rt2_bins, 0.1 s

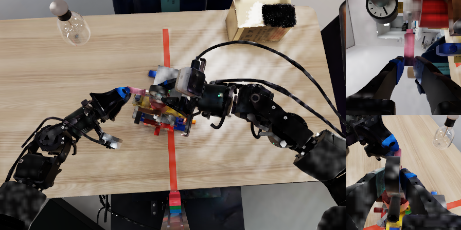R 320 20 247, 28 89 -35, 96 -30 2, 14. L 336 93 209, 53 -85 4, 3 -2 -100, 12. Camera 154 1 750, 22 -2 -98, -5 -100 1

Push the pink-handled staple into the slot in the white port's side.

0 129 128 128 128 128 128 255 129 128 128 129 128 130 255
